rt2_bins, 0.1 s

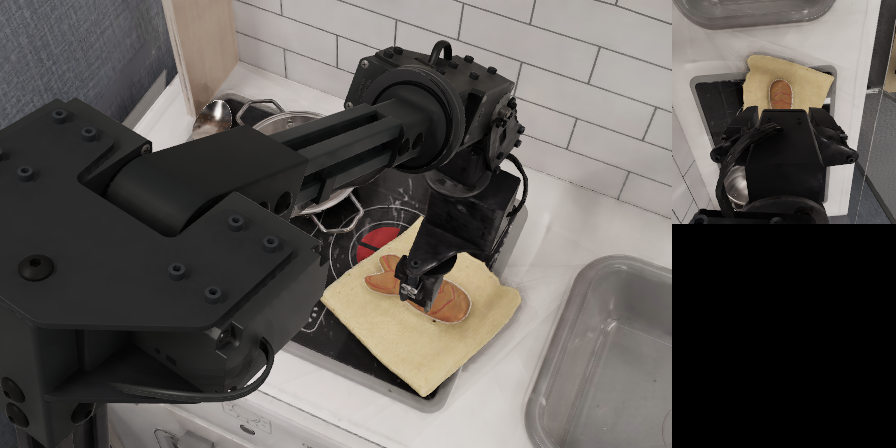R 314 -39 68, -3 1 -100, -100 4 3, 55. Camera -4 -128 598, 49 26 -83, 46 -89 0

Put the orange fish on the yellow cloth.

0 128 128 128 128 128 128 0
